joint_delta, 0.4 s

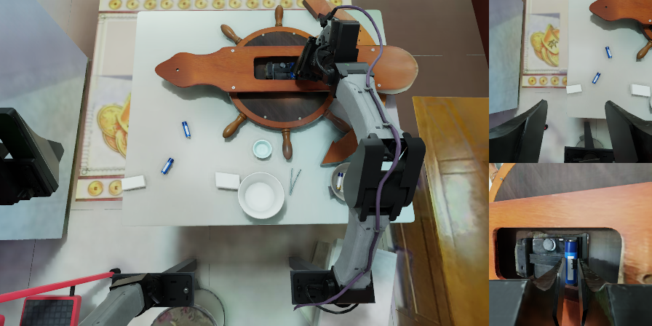R joints 0 136 110 -18 -18 18, 597 -163 63, 67 31 -67, 0 -90 -43, 13. L joints 11 79 129 -88 6 10, 251 270 434, 79 6 -61, 2 -100 -8, 63. Camera 148 -1 768, 23 -1 -97, -1 -100 1

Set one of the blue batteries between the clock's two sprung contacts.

R502505499496504495487 L500500500500500500501
